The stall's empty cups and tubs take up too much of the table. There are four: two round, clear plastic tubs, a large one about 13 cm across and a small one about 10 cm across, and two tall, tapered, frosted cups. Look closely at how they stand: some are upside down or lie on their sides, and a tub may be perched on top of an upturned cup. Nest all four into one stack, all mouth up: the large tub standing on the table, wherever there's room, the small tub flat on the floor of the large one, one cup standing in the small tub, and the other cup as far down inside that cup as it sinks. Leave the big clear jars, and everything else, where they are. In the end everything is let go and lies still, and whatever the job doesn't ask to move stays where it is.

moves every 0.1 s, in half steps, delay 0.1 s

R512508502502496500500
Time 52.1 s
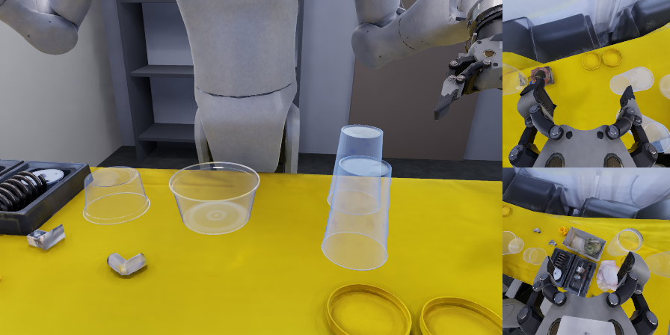C524 R369505373520559422403501475121e386511480 L569533348472560425407502536121e573519469

R523518502502494502500
R537530506504490501500e498480537
R546534507504488501500e493470546
R549542512509486503500
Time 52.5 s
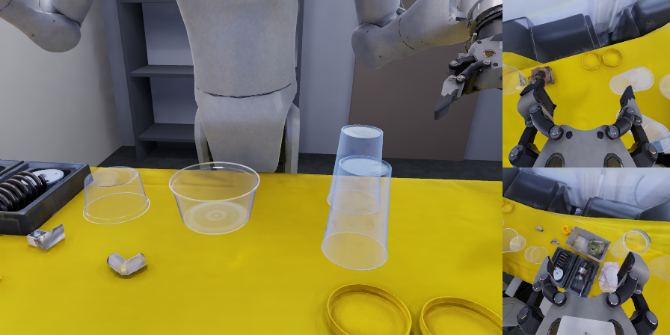C524 R374508373523560423404501471121e387509483 L569533348472560425407502536121e573519469

R550542510509486503500
R550538508507486503500e498478527
R550536510504486501500e495474529
R549540514507486503500
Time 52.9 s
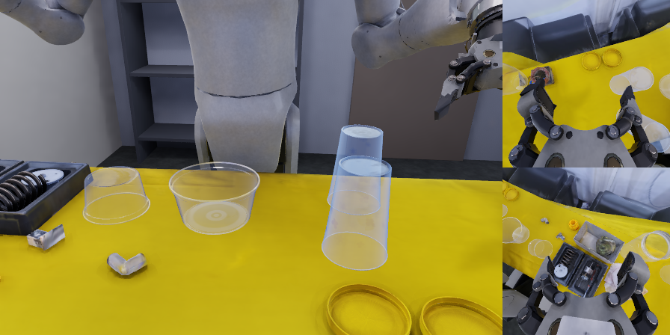C524 R383515374529563428407500463121e386506488 L569533348472560425407502536121e573519469

R551540512507486503500
R553536512506486501500
R551534512504486501500
R551534512504486501500e502492512
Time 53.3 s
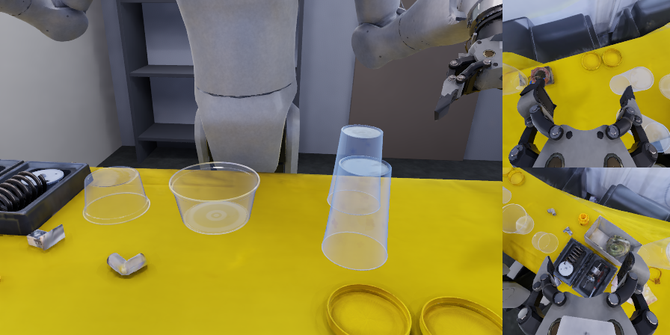C524 R394523377535567434412500453121e387504491 L569533348472560425407502536121e573519469

R551536514504486501500e500492510
R551536516506486501500
R551534514504486501500
R551534514504486501500
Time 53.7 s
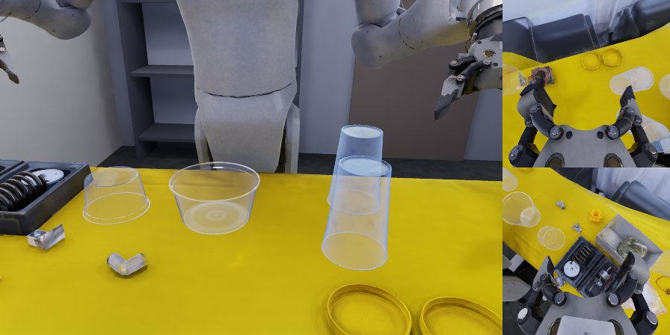C524 R403530379540569440416500445121e388504493 L569533348472560425407502536121e573519469

R551534516504488501500
R551532516504488501500
R551532516504486501500
R551532516502486502500
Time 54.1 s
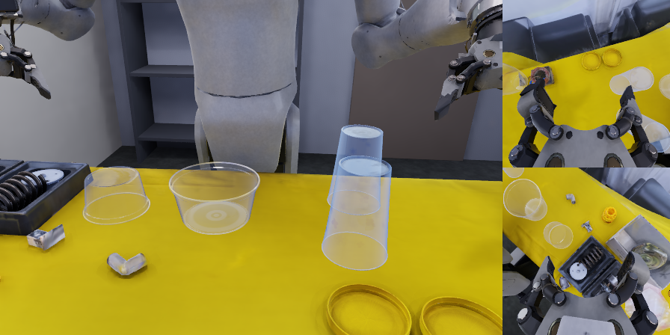C524 R413537382544572445421501438121e389504494 L569533348472560425407502536121e573519469

R552530518502486502500
R552530520504486499500
R552530518504488501500
R552532518502488502500
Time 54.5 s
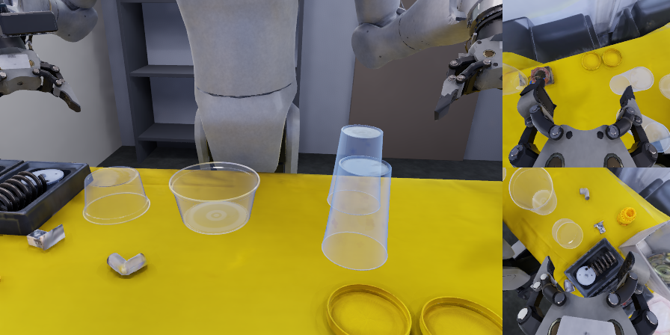C524 R422543386547574451427501431121e390505494 L569533348472560425407502536121e573519469

R551528516500486500500e494494499
R532518511502492500500e488490498
R524518512502492502500
R526518510500492502500
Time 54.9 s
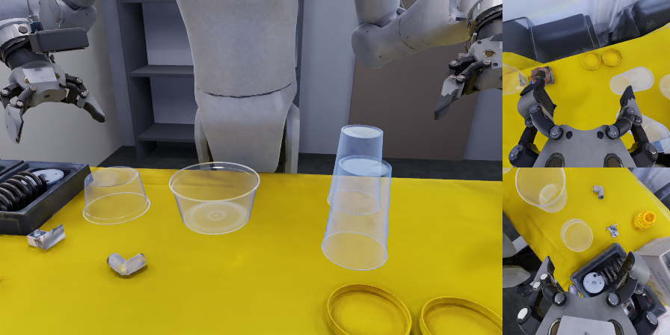C524 R430548388550574455432501426121e390505494 L569533348472560425407502536121e573519469

R530516509502492502500
R523512506502494500500e488496492
R516510501500494500500e485492492
R511512502500494502500
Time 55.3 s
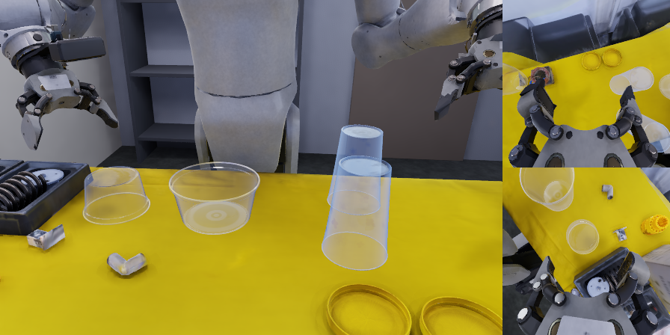C524 R435551390551575458436501423121e389505493 L569533348472560425407502536121e573519469

R509512503
R510508500500496502500
R510508500
R506508499500496502500
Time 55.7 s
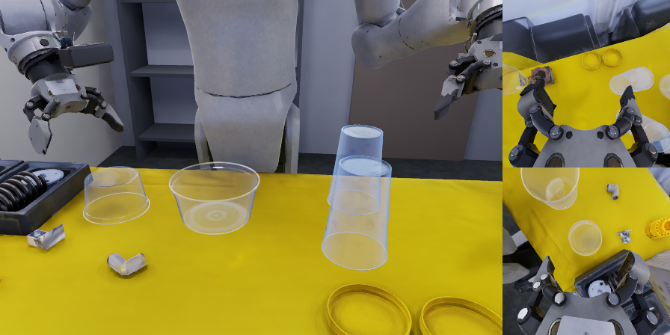C524 R437553390552576460438501421121e388505492 L569533348472560425407502536121e573519469

R506508501e486494490
R506506501e485492492
R502506502
hold
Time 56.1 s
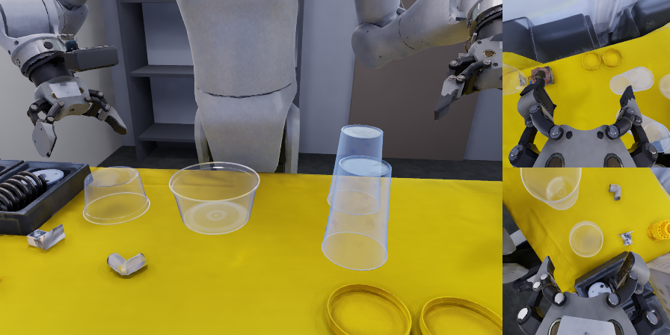C524 R438554390552576461439500420121e386504491 L569533348472560425407502536121e573519469

hold
hold
hold
R514524489 L494498503498504500485
R531548481 L487498506494506501484
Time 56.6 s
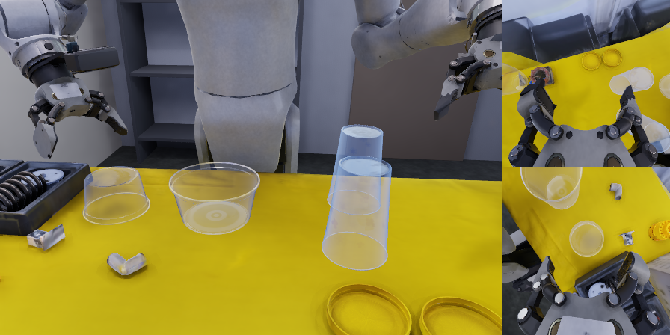C524 R439555390552576461440500420121e387505490 L568533348472560425407502537118e573519469

R526534488 L491498506496504501490
R522524488 L487500508496506501483
R521528482 L479496510492510499484
R524530484 L476496512490512500474
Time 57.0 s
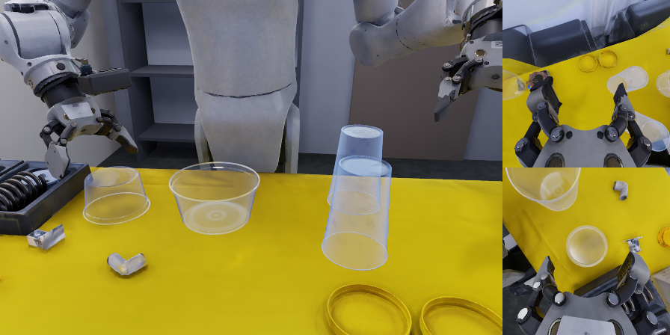C524 R443563387551576461440500420121e389509487 L566532349468557424409503541096e572518471

R520526485 L474496514490514502482
R513516490502498500460 L474496514490514502474
R509508494502498500460 L476498514490512502483
R503502495500500500460 L476498512490512502475e522478525
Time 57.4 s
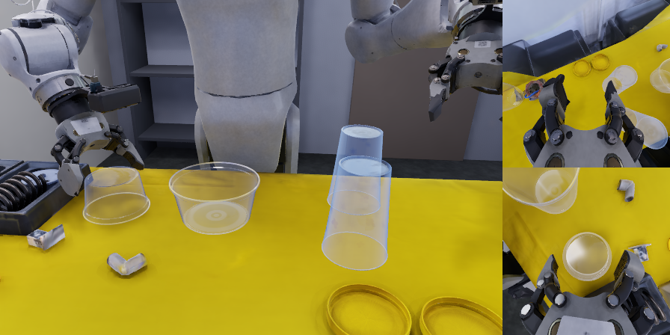C524 R446567385552577462440501420109e391513484 L561531351461551424413506549068e570517475

R502500500500500500460 L476498512490514502483e535474527
R500500500500500500460 L475502518492516499490
R500500500500500500460 L474500516492514499500
R500500500500500500460 L476498514490514500500e530474519
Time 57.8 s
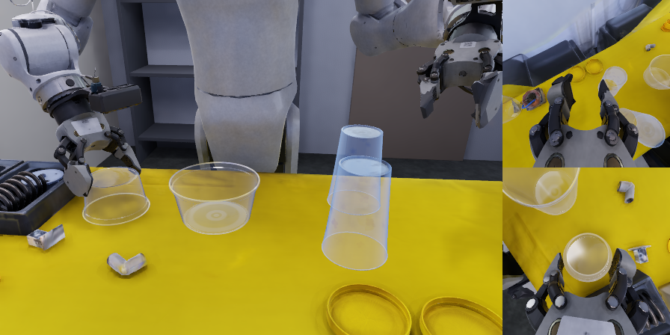C524 R447567384552577462440501420088e391513483 L555529354452544424419510558043e574513479

L476496514490514502500e544468519
R502484500501502496490 L475502518492514499500
R502466500505502491490 L474500516490514500500
R505450495509504480490 L474498514490514502500e536474508
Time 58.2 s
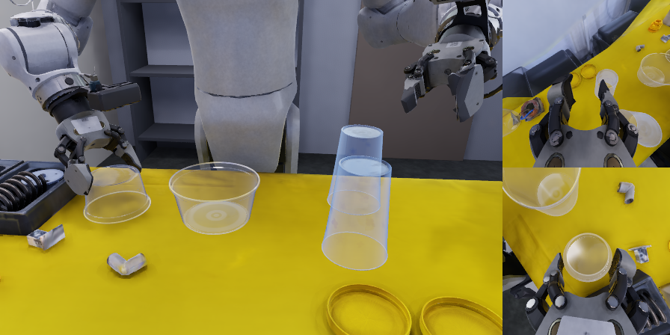C524 R447566384554576463440504420088e391513483 L550528357444537426425516564043e579509482

R509446490514504471490 L476496514492514501500e552464508
R512446486517506471490 L473502519492516499500
R513448482517506471490 L474498516490514502500
R519446479517506469490 L476496516492514501500e542470499
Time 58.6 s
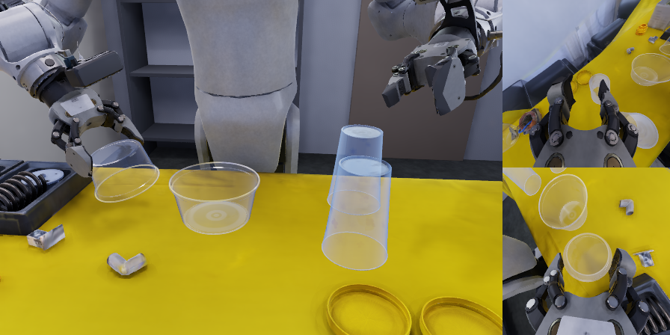C524 R451555384568567470440526424088e388513479 L544526359436531429432520570043e585504483

R521448478517506471490 L476496514492514501500e556462495
R527450479517506471490 L473502519492516499500
R531450481519504468490 L475500518490514500500
R533452478519504468490 L476496516490514500500e533478490
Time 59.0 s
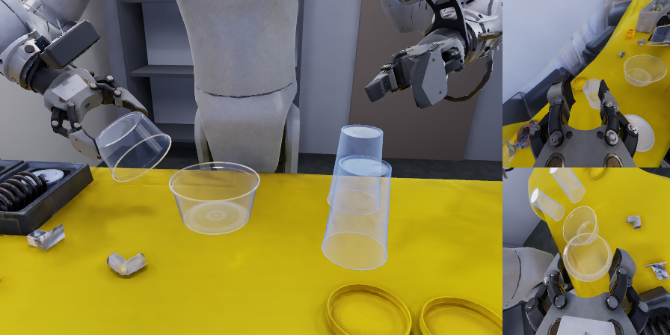C524 R456544380581554475446549432088e388515472 L539524362429525434439525575043e591500482

R533454476519506468490 L476494516492514501500e542472485
R537454478519506468490 L475498518494516499500
R539456479519506468490 L474496516492514499500
R539458479519506468490e512512474 L476494514490514502500
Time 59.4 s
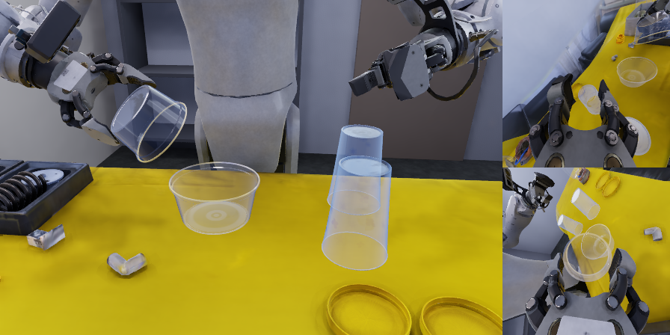C524 R464534376590537478457570443088e390518466 L535523365423521440447531579043e597496480

R539462479519504468490e512512474 L476492514490514502500e526486484
R541466479519504468490 L476494514492514501500e529482481
R543466477521506468490 L475496518492514501500
R543468479521506468490 L476494516492514501500
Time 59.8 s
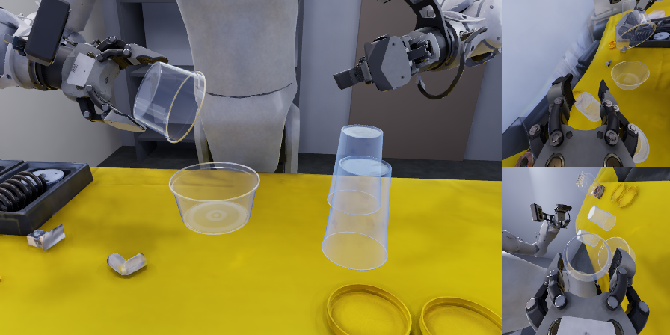C524 R472527372596519479473586456088e394521462 L530521368417515447454536581043e601494477

R543468479519506466490 L476492514492514499500
R545472478521506466490 L476492514492512499500
R545474478523506468490 L476490514490512502500
R545476480521506468490 L474490514490514502500
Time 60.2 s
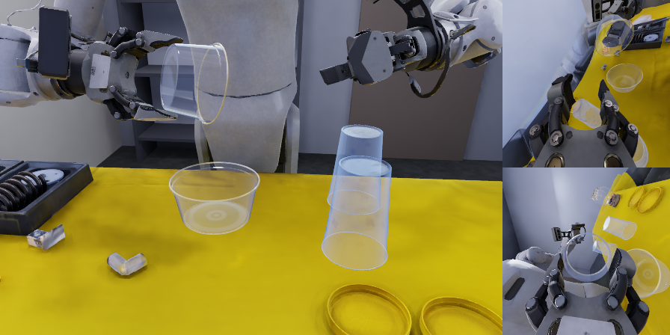C524 R479521368597502476491594469088e402525460 L525520371413513453461540583043e602494475

R545478480521506468490 L476492514492514501500
R545482480523506468490 L476490512492512501500
R546486482521506468490 L478492512492512501500
R529492491513504480490 L485494507494508501500
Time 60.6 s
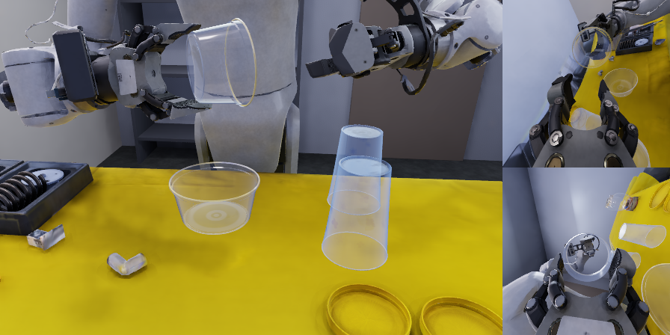C524 R489516363594482470514598486088e412529459 L520517374408508461469545584043e604495472

R525494492512502484490 L487496504496508501500
R526492488513504482490 L485496507494508503500
R529494489513504482490 L485496507494508501500
R519496493510502486490 L490498504
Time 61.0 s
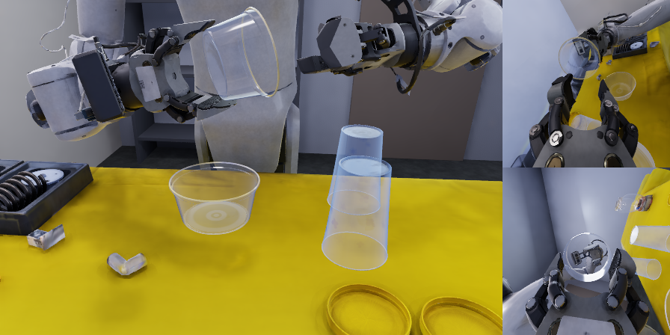C524 R495515361590473466526596494088e419531459 L517516375406506466473548583043e605496469

R515498493506502489490 L492498501498504500500
R513498494507502491490 L490498502498506502500
R513496496507502491490 L492500501
R512498496505502493490 L494500501498504500500
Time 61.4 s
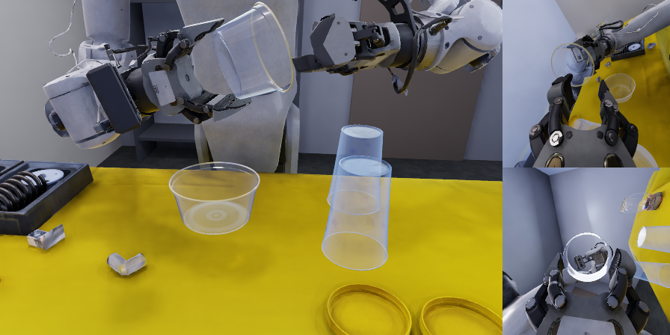C524 R497515360588469464533595498088e423531459 L515516375405505469475549583043e605496467

R510498496505502493490 L494500501
R510498496505502493490 L494500501498504500500
R510498496505502493490 L494500501
R508498497503500495490 L496500501
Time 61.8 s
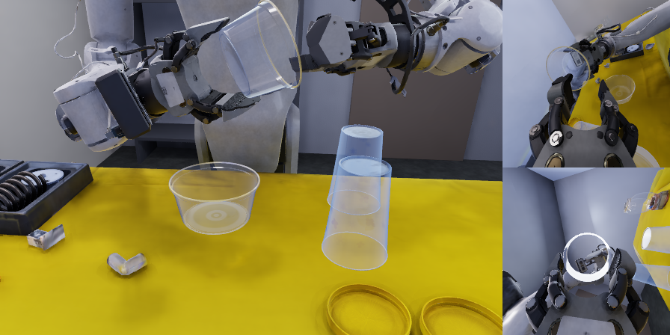C524 R499514359586466461537593500088e426532459 L514515376404504471477550583043e605497465

hold
hold
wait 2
L474500488498502500500
L447498476500504500500
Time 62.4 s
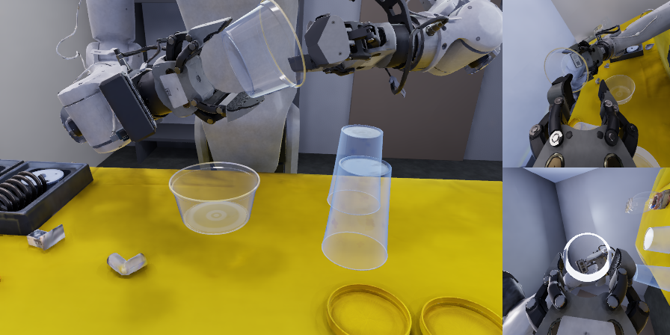C524 R500514359585465461539592502088e427532459 L514515376404504471477550583043e605497465

L450496480
L464494488
L479498493500500500478
L489498496500500500478
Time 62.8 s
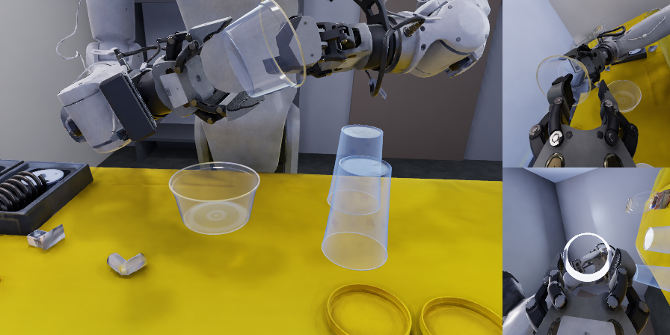C524 R500514359585465461539592502088e427532459 L504515372404504473479551584039e602504459

L496498499500500500466
L498500500500500502477
L500498500500500502490
L500498498500500502492
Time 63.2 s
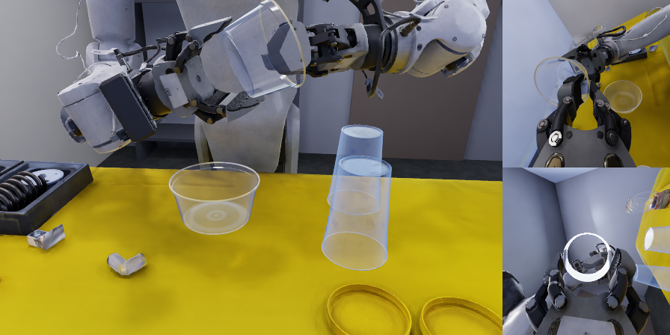C524 R500514359585465461539592502088e427532459 L503516372404505473479551584010e602504458

L500498498500500502492
L500498500500498502492
R500500502500500500534
R500500502500500500534 Le508494497
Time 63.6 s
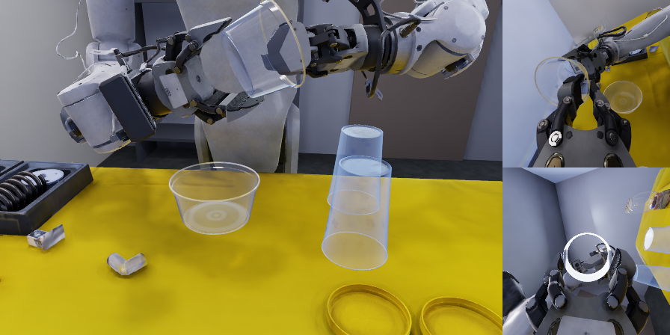C524 R500514359585465461539592502090e427532459 L503515372404504473479550584009e602504458

R500500500500500500528 L500500500500500498493e507494495
R498500500500500500509 L500504502500502498493
L500500500498500500493
hold
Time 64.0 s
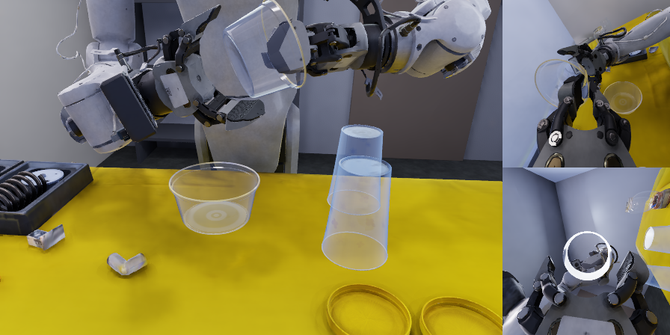C524 R501514359585465461539592502120e427532459 L503515372404504473479550584008e602504458

hold
hold
R488506504
R477510510
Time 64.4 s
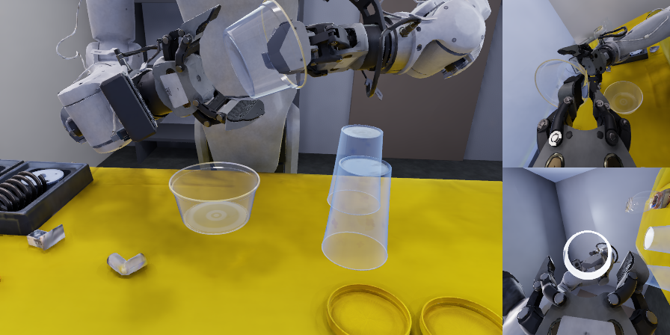C524 R500514359585465461539592502120e427532460 L503515372404504473478551583008e602504458

R464516516
R455520520
R451522520 L490510502503502491493
R453522520 L482520503503502481493
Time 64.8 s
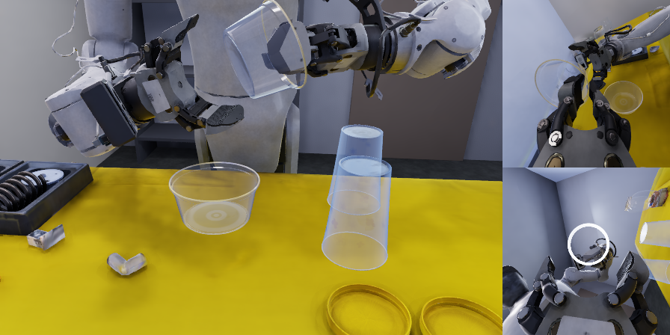C524 R493517362585464461539592502120e423531463 L503516372404505473479551584008e603504458

R450512516500504510500 L472524505504504475493
R449502512497506521500 L467530508505506469493e512498462
R449488509496506523500 L467528510505506469493e516494451
R448482507497504521500 L468528515505508467493
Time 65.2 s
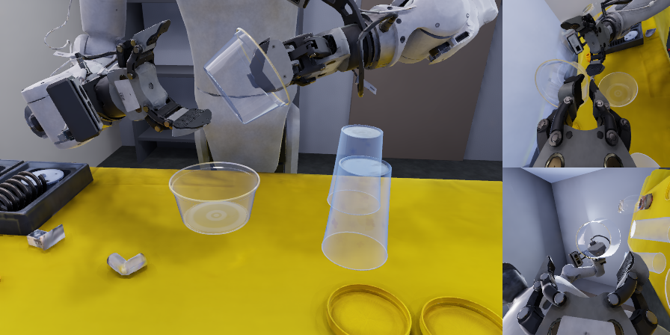C524 R483518365587472459531595500120e416529468 L498523373407526475491550586008e603504453

R450478504497506519500 L470528517505508467493
R450476502495506519500 L472522515503508469493e501504443
R450476504495506519500 L474520516505508471493e505498434
R450478502495508517500e477486518 L479524520505508469493
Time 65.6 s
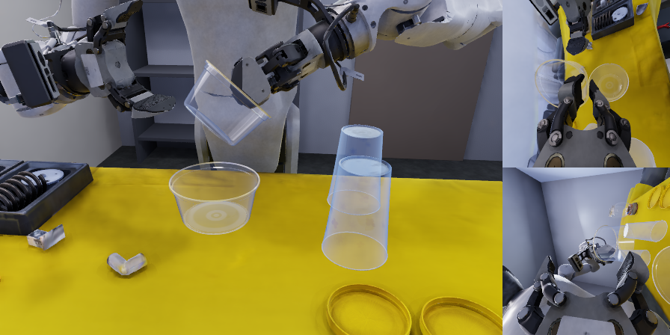C524 R473513366588482456518598497120e409527472 L493530376415549481507546589008e603506443

R454480504494508515500e483488519 L481522521505508467493
R458482505496508513500 L482518523505508469493e486502425
R476490504497504509500 L483514521503510471493e488492415
R492498501 L489520522505510467494
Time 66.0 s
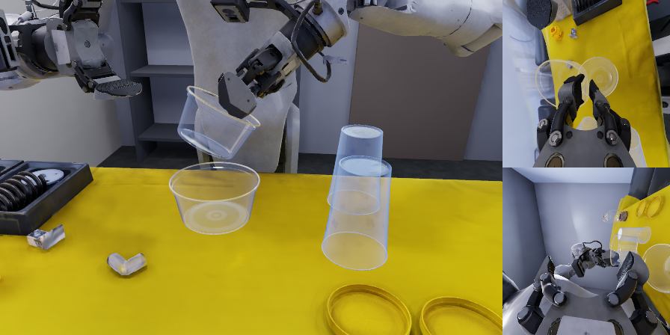C524 R465509367587489452508599492120e405524475 L490536381429569488521537590008e600507430

L489516518505508467494
L488512516504510473494e468492420
L491506510501506484494e487478435
L501510504501506482494
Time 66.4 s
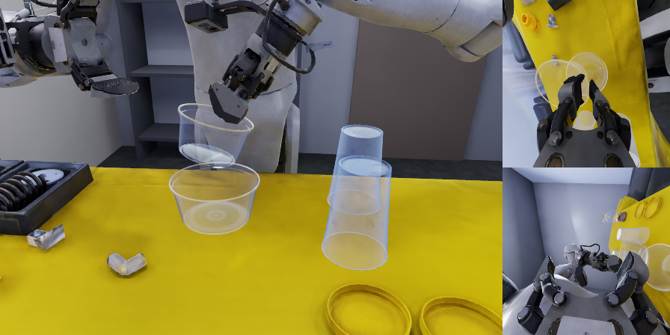C524 R464509367587490452508599492120e404524475 L488539385444583495533528590008e594507415

L501512506503506479494
L494508503503504483494
L494506503502504488494e490470449
L498508500502504488494e495462446
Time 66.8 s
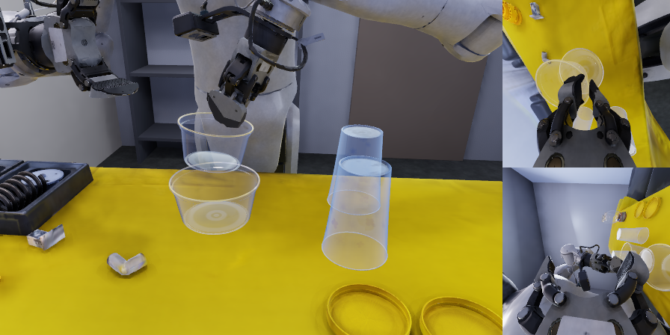C524 R464509367587490452507599492120e404524475 L489542386455589498539521590008e590506408

L504510497500506486494
L500510498502504486494
L498506500502502488494e483472458
Le495472468
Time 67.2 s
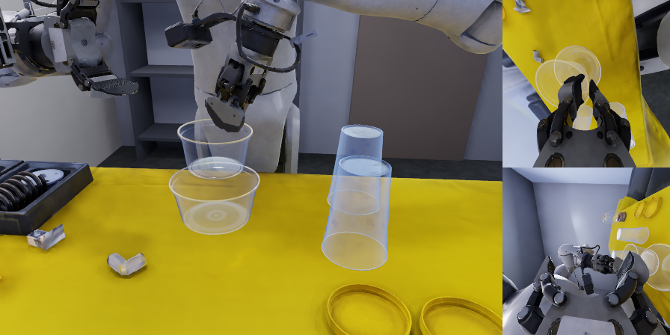C524 R464509367587490452507599492120e404524475 L489544387465594502543515589008e587501399

L501498494
hold
hold
hold
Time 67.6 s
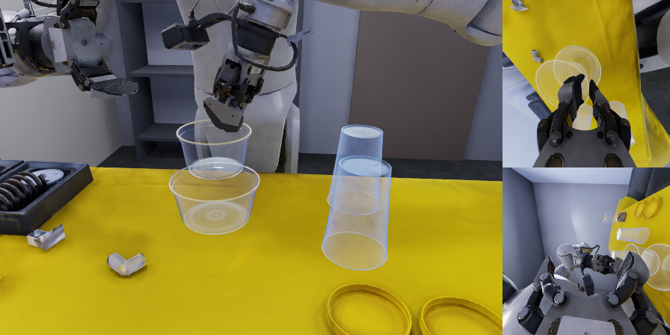C524 R464509367587490452507599492120e404524475 L489544387466594501544514589008e587498395

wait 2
L496522503
L494542503498500500494
L495556507e503502504
L495556509500502500494e502496498
L502540502
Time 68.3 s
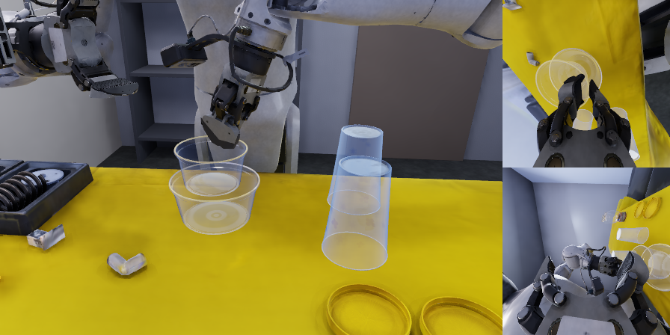C524 R464509367587490452507599492120e404524475 L487552387466594500544516588008e587499396

L502532502
L500530500
L500530502
L500520502e499494494
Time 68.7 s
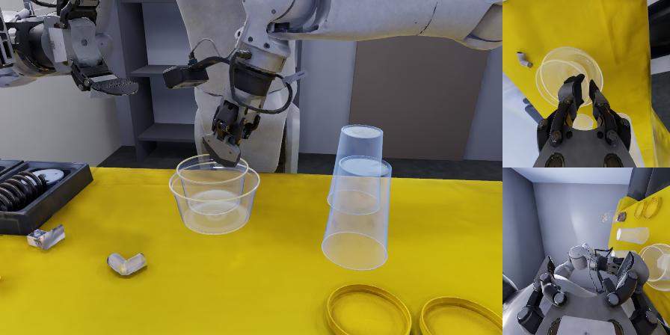C524 R464509367587490452507599492120e404524475 L488559387466594500544516588008e587499397

L501516504e501492492
L502514498
L502514498
L500512500
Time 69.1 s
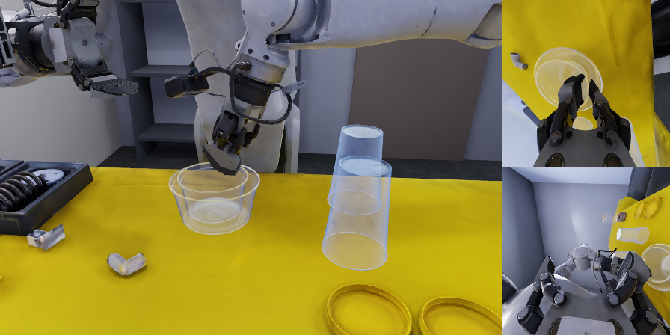C524 R464509367587490452507599492120e404524475 L488562387466594500544516588008e587499397

L500512502
L498510502498500500514
L498510502498500498510
L499506504500500500507
